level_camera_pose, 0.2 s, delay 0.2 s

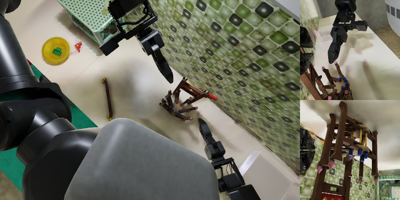R 221 709 18, -23 45 87, -17 -89 42, 0. L 66 511 148, 48 60 -64, -21 79 58, 7. Camera 851, 0 99 15, 100 0 0
R555677254477545587483411542000 L517628287548560436479579558007

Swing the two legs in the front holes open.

R554697255455549574473413541000 L511654288555548432471588538000
